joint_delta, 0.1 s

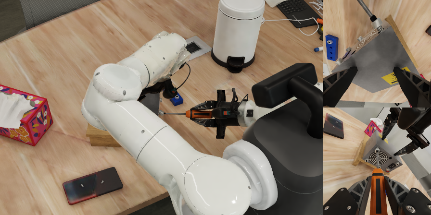R joints -62 -21 20 -130 17 25 -17, 400 -79 141, 76 48 -43, 63 -43 64, 24. L joints -12 -77 25 -79 9 -4 -67, 535 24 164, 37 12 -92, -29 96 1, 75. Camera -272 488 1072, 58 -38 -72, -55 -84 1

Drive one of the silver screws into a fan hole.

R521522552512664462588476 L509502503496494501500499
